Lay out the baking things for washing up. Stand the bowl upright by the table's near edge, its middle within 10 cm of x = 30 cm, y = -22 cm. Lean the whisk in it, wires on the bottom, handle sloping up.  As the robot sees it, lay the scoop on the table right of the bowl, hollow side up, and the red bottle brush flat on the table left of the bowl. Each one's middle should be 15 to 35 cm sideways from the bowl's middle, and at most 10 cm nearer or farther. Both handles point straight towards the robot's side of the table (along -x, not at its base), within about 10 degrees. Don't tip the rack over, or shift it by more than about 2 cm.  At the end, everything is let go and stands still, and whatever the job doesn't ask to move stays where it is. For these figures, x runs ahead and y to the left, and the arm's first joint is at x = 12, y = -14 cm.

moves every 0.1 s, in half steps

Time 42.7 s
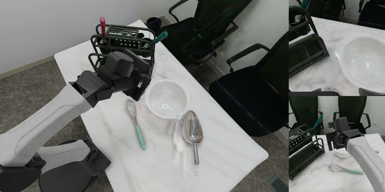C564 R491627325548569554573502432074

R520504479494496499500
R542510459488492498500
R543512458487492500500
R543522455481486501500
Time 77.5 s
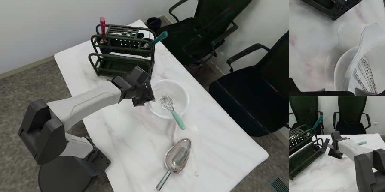C564 R506658319539586533588454513052

R500498500500500500460
R500498500500500500460
R500498500500500500477
R499498502500500500488
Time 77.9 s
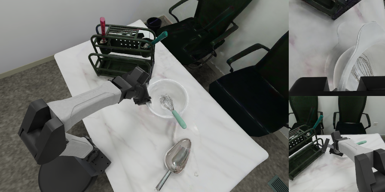C564 R507658319539586533588454513012

R499498502500500500488
R499498502500500500488
R496476498
R491456495
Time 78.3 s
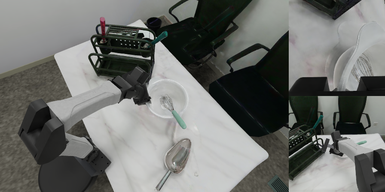C564 R506658318538587532589456514012

R489436494
R492420498506500494490
R499426506509500491490
R508432515514500487490
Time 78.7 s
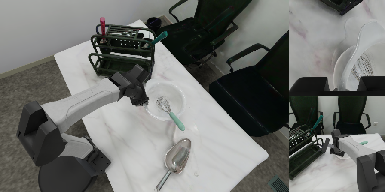C564 R502655315533590528591462516012

R515438519516500483490
R514442517513500484490
R513444514513502484490
R515444515513502484490
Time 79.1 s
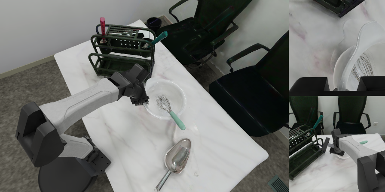C564 R503653316534589530590460515012

R514450512510502485490
R511466508506502489490
R506488501
hold
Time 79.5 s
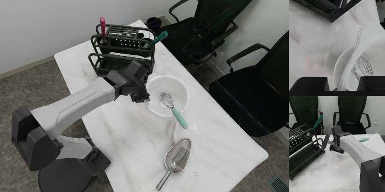C564 R504648317539586533588455513012

hold
hold
hold
hold
